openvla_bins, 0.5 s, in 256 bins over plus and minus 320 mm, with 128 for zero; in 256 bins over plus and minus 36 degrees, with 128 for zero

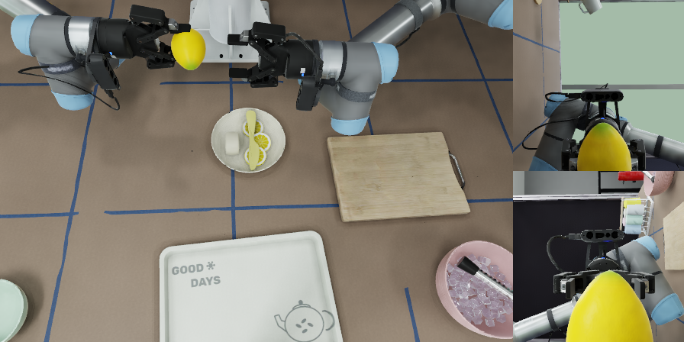R -136 -257 656, 100 2 5, -5 41 91, 59. L -56 -222 643, -100 -2 -4, 4 -41 -91, 88. Camera 801, 5 -41 -91

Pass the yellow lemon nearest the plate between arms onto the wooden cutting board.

128 128 128 128 128 128 56 108 127 128 128 128 128 255
